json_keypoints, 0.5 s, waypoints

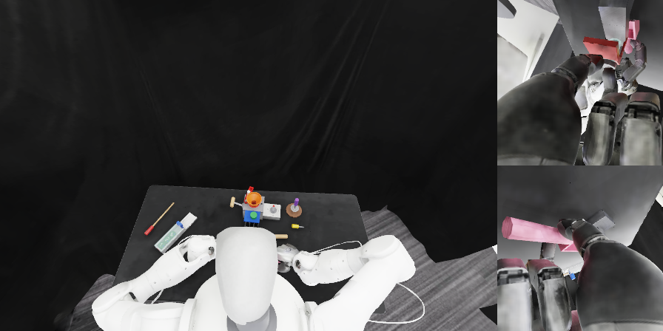R 303 -103 38, -7 50 -87, -97 -23 -5, 13, tips -30 -83 197, -30 -104 196, -19 -75 100, -1 -79 94, 18 -86 82. L 281 6 137, -21 -52 -83, 74 -64 21, 7, tips -39 87 192, -39 101 192, -27 76 99, -7 78 93, 13 87 85. Camera -89 -5 1209, 64 0 -77, 1 -100 0
{"right": {"points": [311.9, -162.7, 142.3, 319.5, -99.4, 39.3, 287.1, -107.2, 37.5], "thumb": [-30.3, -82.9, 197.1], "index": [-30.1, -103.9, 195.9], "middle": [-19.2, -75.5, 99.7], "ring": [-0.5, -78.7, 93.6], "little": [17.7, -85.8, 81.6]}, "left": {"points": [306.3, 67.6, 236.4, 290.9, -2.8, 139.5, 271.1, 14.1, 134.0], "thumb": [-38.6, 86.9, 192.3], "index": [-38.8, 101.0, 191.9], "middle": [-27.0, 75.6, 99.4], "ring": [-7.3, 78.2, 93.1], "little": [13.0, 87.2, 85.2]}}

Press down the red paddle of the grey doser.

{"right": {"points": [305.8, -135.7, 142.1, 306.9, -73.6, 38.9, 287.2, -78.4, 37.8], "thumb": [-30.4, -82.7, 197.2]}, "left": {"points": [306.0, 67.7, 234.6, 290.4, -2.3, 137.6, 271.3, 13.9, 132.3]}}
